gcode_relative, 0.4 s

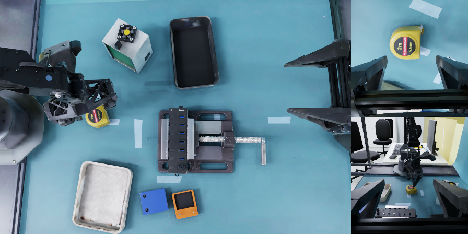R 2 -181 322, 0 100 3, 100 0 3, 70. L 26 227 81, 0 -1 -100, 36 -93 1, 70. Camera -152 4 806, 22 3 -98, 0 -100 -3

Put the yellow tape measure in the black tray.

T2 G91 G1 X-1.1 Y1.5 Z-22.7 A0.2 B0.0 C-0.2 S70.0
